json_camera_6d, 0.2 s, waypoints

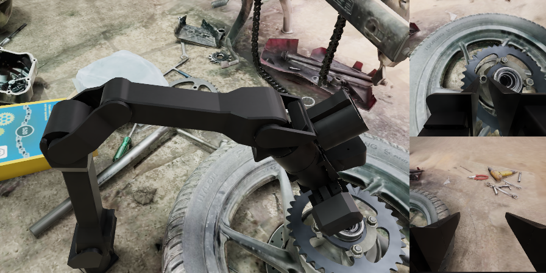R 621 218 369, 46 3 89, 79 45 -43, 86. L 220 98 616, 59 49 64, 17 70 -70, 12. Camera 695, -1 -70 -71
{"right": {"position": [0.621, 0.218, 0.369], "rotation": [0.412, -0.893, -0.181, 0.786, 0.449, -0.425], "gripper": 0.086}, "left": {"position": [0.220, 0.098, 0.616], "rotation": [0.787, -0.523, -0.327, 0.172, 0.695, -0.698], "gripper": 0.012}}

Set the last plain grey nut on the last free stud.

{"right": {"position": [0.621, 0.218, 0.369], "rotation": [0.410, -0.894, -0.182, 0.787, 0.448, -0.425], "gripper": 0.086}, "left": {"position": [0.220, 0.102, 0.619], "rotation": [0.786, -0.523, -0.329, 0.170, 0.695, -0.699], "gripper": 0.007}}
